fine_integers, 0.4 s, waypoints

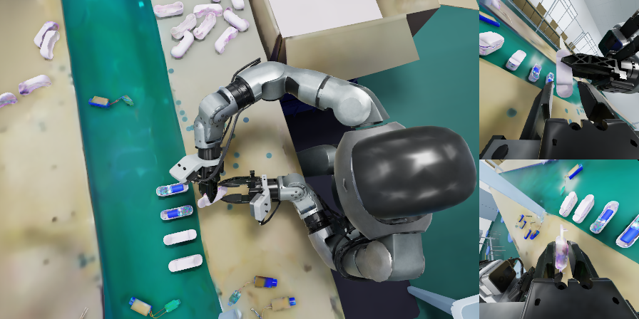R 327 -37 126, 17 78 -59, 57 -57 -59, 17. L 290 -46 112, 99 -11 -6, -4 -73 68, 38. Camera 266 48 864, -3 -21 -98, -99 16 0
32736,-3732,12643,-21815,-5924,-5299,1731,29031,-4622,11228,18438,6138,16602,3789

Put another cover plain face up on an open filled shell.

32757,-3777,12716,-21805,-5966,-5358,0,29419,-4456,11319,18402,6274,16618,0
